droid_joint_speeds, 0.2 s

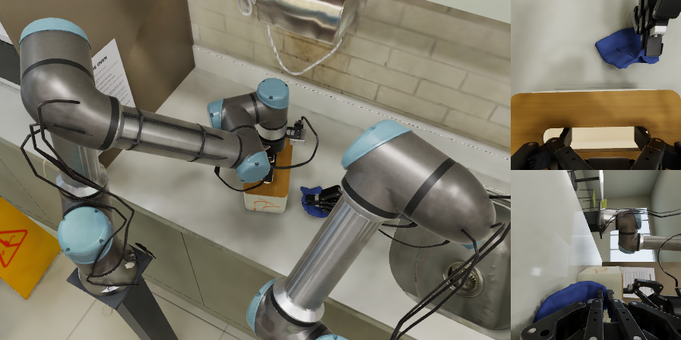R joints 71 -56 112 -70 -39 -79, 411 -89 66, -32 94 -14, -5 14 99, 9. L joints 45 -79 116 -127 -90 -154, 443 53 87, 0 0 -100, -94 -33 0, 88. Camera -213 -248 1125, 50 27 -82, 47 -88 0

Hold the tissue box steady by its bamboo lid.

[-0.01, 0.00, 0.00, 0.00, 0.00, 0.01, 1.00, 0.00, 0.00, 0.01, -0.01, 0.00, 0.00, 0.00]
